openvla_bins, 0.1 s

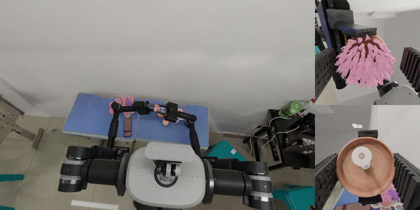R 7 25 1187, -94 -27 -23, 12 -85 51, 50. L -20 19 1190, 95 -5 -31, -29 -49 -82, 66. Camera 1301, 1 -50 -87

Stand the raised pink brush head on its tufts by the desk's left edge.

139 133 131 128 130 127 144 113 129 135 137 120 132 210
